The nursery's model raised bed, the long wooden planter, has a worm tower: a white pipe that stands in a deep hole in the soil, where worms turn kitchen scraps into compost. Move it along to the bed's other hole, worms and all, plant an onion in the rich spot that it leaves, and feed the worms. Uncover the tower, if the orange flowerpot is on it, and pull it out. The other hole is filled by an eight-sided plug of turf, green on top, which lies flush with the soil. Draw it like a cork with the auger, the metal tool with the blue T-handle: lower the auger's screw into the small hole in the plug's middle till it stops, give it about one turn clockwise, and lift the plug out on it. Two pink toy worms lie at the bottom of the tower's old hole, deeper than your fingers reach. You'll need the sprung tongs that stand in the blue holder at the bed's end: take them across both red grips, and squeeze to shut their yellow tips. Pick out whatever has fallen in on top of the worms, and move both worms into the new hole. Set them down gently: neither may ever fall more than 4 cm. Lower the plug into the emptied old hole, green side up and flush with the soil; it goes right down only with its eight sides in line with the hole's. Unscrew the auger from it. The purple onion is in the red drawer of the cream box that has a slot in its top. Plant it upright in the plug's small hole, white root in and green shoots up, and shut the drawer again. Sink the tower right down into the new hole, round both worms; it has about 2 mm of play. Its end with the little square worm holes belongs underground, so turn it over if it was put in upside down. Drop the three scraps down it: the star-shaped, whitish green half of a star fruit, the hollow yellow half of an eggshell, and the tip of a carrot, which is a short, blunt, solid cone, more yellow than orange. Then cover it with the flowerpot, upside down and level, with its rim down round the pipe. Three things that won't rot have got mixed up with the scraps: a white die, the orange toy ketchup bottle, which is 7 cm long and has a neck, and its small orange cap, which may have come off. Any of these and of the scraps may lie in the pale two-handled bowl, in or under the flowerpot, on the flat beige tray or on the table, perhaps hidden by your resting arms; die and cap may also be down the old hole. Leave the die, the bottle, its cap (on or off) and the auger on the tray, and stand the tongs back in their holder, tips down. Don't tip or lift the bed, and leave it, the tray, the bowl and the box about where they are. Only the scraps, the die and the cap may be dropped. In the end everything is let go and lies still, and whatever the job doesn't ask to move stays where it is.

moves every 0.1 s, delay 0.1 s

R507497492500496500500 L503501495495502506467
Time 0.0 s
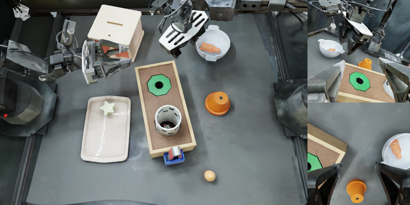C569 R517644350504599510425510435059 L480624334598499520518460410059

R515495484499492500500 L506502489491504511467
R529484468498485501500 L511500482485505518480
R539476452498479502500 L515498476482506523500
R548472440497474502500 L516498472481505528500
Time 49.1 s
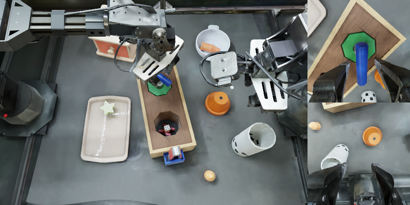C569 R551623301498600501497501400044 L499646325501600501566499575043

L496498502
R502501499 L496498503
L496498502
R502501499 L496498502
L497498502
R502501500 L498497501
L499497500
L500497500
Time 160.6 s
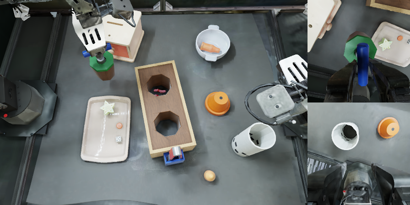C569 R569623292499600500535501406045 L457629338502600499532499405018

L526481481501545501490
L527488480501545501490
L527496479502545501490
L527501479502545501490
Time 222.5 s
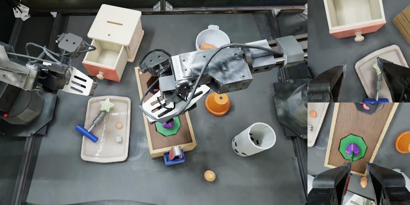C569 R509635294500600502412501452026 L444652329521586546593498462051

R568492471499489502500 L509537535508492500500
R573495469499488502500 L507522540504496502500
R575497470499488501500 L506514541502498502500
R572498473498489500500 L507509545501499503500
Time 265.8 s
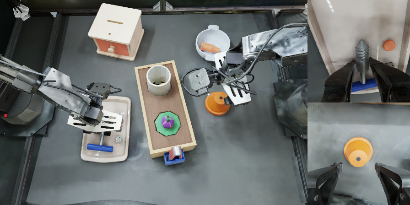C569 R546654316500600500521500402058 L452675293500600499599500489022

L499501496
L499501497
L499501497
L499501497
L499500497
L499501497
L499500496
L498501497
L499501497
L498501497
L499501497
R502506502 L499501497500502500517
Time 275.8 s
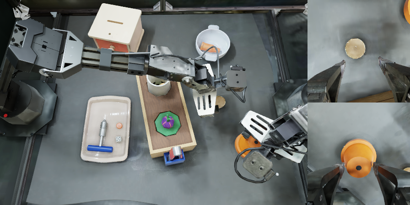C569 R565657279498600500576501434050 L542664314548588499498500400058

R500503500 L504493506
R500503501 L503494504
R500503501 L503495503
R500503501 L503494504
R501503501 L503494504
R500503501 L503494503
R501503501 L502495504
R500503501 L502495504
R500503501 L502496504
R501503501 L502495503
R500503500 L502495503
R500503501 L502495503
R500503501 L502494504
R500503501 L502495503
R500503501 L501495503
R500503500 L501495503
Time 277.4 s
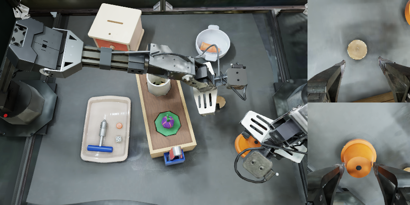C569 R565657279498600500576501434050 L543664315549587499499500400058

R500502501 L501495502
R500502500 L501496500
L502495500
L501496501
L501496501
L501496501
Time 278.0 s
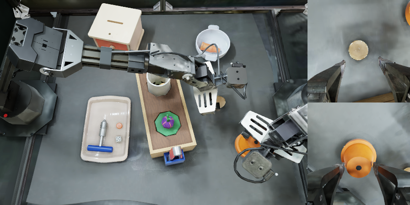C569 R565658279499600500575501434050 L543663315549587499499499400058

L501496501
L500496500
L501496501
L501497501
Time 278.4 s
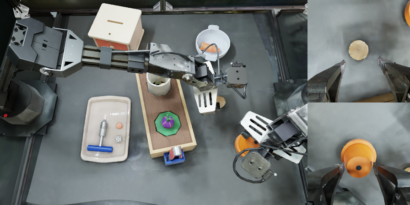C569 R565658279500600500575501434050 L543663315549587499499499400058

L500496501
L501495500
L501496501
L501496500
L501497500
L504503502
L507510505
L511519505
L512526503
L511526501
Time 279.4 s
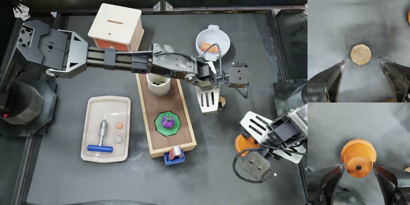C569 R565658279500600500575501434050 L546666317550586499499500400058

L511521498
L507513499
L502507499
L500503499
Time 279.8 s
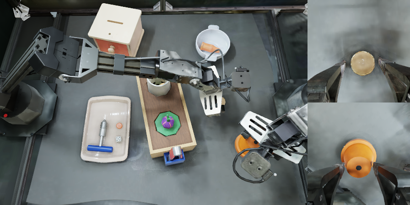C569 R565658279499600500575501434050 L549672317550587499499499400058

L499503499
L500503499
L500503498
L500502499
L499503499
L500503499
L500502499
hold
L499503499
L500502499
L499503499
L499502499
L500502499500501501461
L500502498500500501461
L499502499500500501474
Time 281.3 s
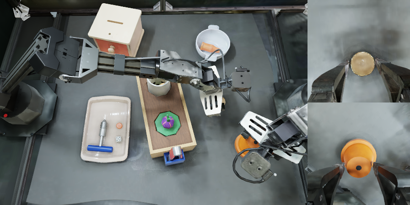C569 R565658279499600500575501434050 L549672317550586499499500400043

L499503499500500500479
L499504499500500501479
L499503499500500501479
L498504499
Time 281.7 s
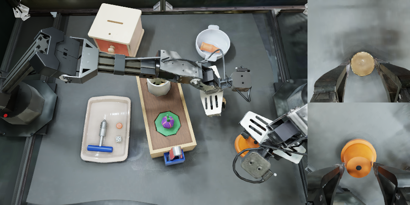C569 R565658279499600500575501434050 L549672317550586499499500400041

L498503499
L499503499
L499503499
L499492498
L498482499
L490461499500499503490
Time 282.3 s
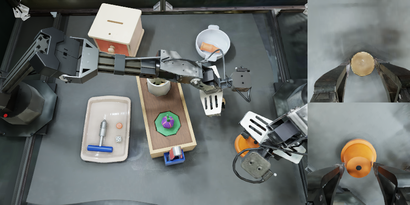C569 R565658279499600500575501434050 L549671317549587499499500400041

L482440502499498504490
L473421504499497506490
L466417506499496508490
L461419508499496510490
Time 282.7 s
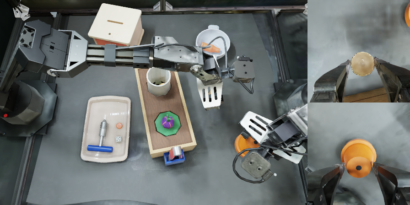C569 R565658279499600500575501434050 L541655317541591499500499400041

L459421508499496511490
L452434509498494513490
L445446509498493515490
L436471511499493517490
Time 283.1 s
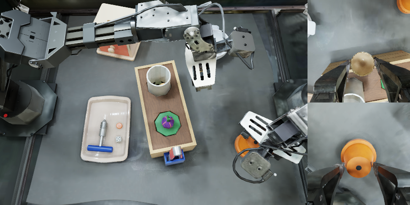C569 R565658279499600500575501434050 L526633320526597500505499400041

L430491511499492519490
L438507510499492517490
L448516508499494515490
L467519505499496509490
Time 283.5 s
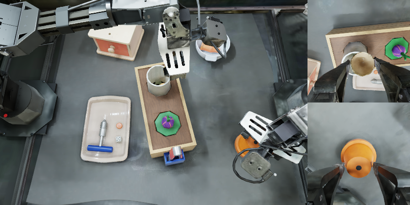C569 R565658279499600500575501434050 L505630324506600500513499401041

L482521502500498505490
L492513501
L495505500
L496501500
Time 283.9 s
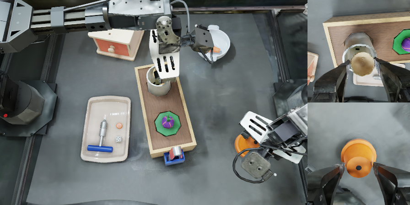C569 R565658279499600500575501434050 L500637325501600500515499401041

L497499500
L496500500
L496500501
L496500501
L496499500
L496499501
L496499500
L496499500
L496499500
L496500500
L496500500500498501518
L496499501500499501518
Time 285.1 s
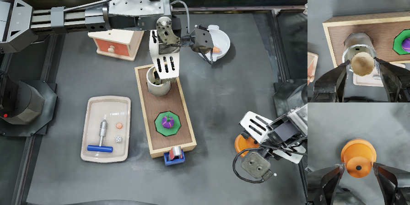C569 R565658279499600500575501434050 L500637325501600500515499401042

L496500501500499501514
L496499501
L496499501
L496499501
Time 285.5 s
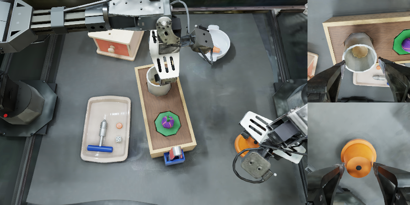C569 R565658279499600500575501434050 L500637325501600500515499401057

L496499501
L496499501
L497498501
L496499500
L496499501
L497490500
L496480500501498501500
L494480495507491501500
L490485491512485501500
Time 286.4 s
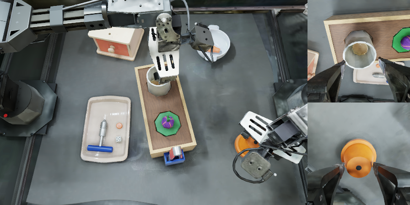C569 R565658279499600500575501434050 L499634325500600501518501402057

R499488501 L485489480521480497500
R499476501 L480493473526476494500
R483461510499506501490 L478495470529477486500
R469452518499510502490 L477496472530479481500
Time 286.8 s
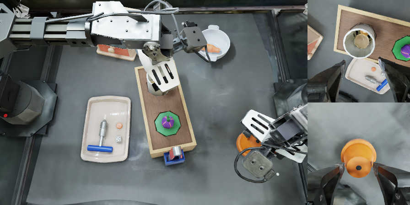C569 R565654279500600501575500433050 L494630320502597525546521414057

R454447530499516502490 L478495473527484473500
R448445535499519502490 L478495474524488468500
R444447538500520501490 L479496476518494465500
R442449538500519500490 L479497477514499465500
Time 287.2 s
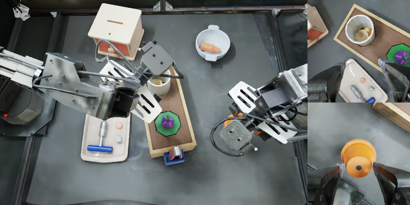C569 R550636289499600500560501420050 L487628310525581553573520434057

R439456540500518501490 L484498483509502472500
R437462542500517501490 L488500488506503480500
R434473544500515501490 L493502496504502490500
R433481546500514501490 L496504499504502497500
